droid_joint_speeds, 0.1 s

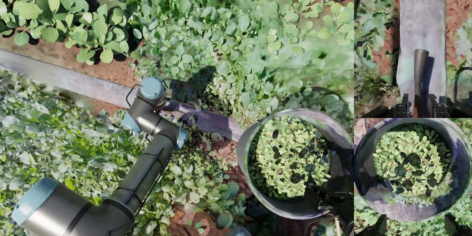R joints 45 -126 110 -96 -70 -41, 378 -368 527, 49 -1 -87, 1 100 -1, 88. L joints 61 -51 94 -128 -92 77, 615 111 63, -8 0 -100, 96 -27 -8, 32. Camera 461 -5 1225, 9 3 -100, 3 -100 -3

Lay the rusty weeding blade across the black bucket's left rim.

[0.00, 0.00, 0.00, 0.00, 0.00, 0.00, 0.00, -0.02, 0.06, 0.03, -0.09, 0.04, -0.04, 0.63]
